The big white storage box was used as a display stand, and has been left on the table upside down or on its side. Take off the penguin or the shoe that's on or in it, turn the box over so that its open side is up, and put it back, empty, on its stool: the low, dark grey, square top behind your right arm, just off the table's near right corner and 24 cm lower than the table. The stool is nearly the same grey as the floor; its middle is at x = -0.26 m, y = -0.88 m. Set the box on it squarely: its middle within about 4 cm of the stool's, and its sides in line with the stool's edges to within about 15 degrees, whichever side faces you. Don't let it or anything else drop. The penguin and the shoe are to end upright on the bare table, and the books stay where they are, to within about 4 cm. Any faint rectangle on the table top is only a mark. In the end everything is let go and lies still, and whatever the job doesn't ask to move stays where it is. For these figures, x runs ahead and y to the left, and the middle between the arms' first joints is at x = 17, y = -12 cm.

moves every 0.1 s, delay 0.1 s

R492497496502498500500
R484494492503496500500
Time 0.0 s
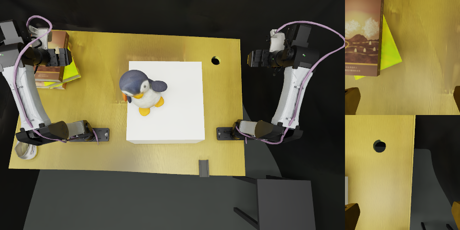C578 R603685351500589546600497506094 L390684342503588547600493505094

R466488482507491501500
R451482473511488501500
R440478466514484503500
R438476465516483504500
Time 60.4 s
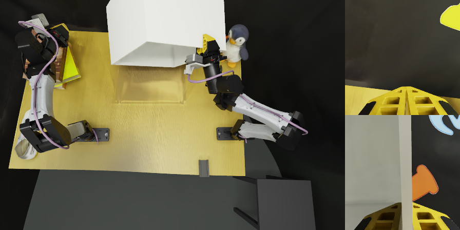C578 R531650345472458586550417476005 L395686375530518594585451482000

R673426412543476605495
R672426412543476605495
R672426412543476604495
R681430412543475609495
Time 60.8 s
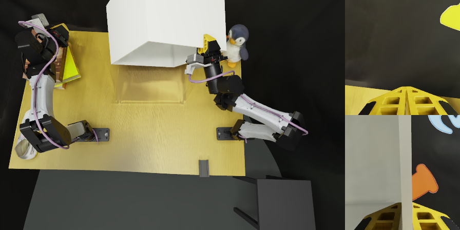C578 R532650345472457586551418476005 L395686375530518594585451482000

R680430412543475608495
R679430412543475608495
R679430412543475608495
R678430412543475607495
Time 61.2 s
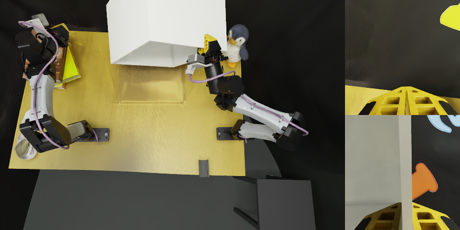C578 R532650345473457586552418476005 L395686375530518594585451482000

R677430412543475607495
R676430412543475606495
R676430412543475606495
R675430412543475606495
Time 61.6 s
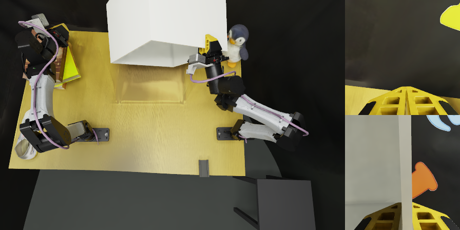C578 R533650345473457586553419476005 L395686375530518594585451482000

R674430412543475605495
R673430412543475605495
R682434412544474609495
R681434412544475609495
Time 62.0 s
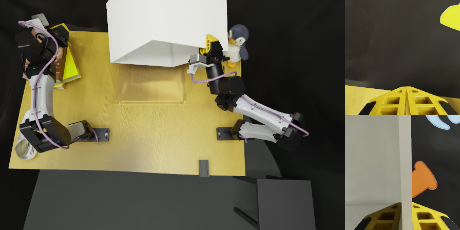C578 R534650345474456586554420476005 L395686375530518594585451482000

R680434412544475608495
R679434412544475608495
R679434412544475608495
R678434412544475607495
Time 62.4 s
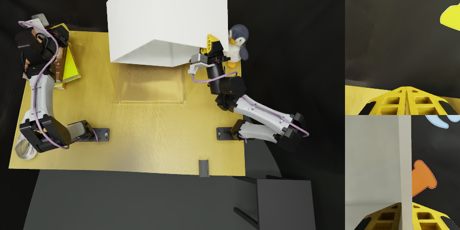C578 R535650345475456586555420476005 L395686375530518594585451482000

R677434412544475607495
R676434412544475606495
R676434412544475606495
R675434412544475606495
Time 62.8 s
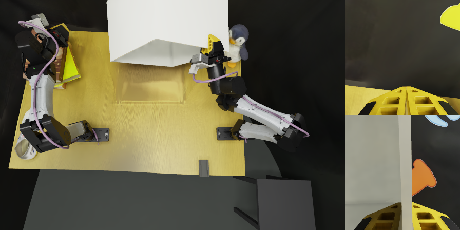C578 R535650345475456586556421476005 L395686375530518594585451482000

R674434412544475605495
R682438411544474609495
R682437411544474609495
R681437411544475608495
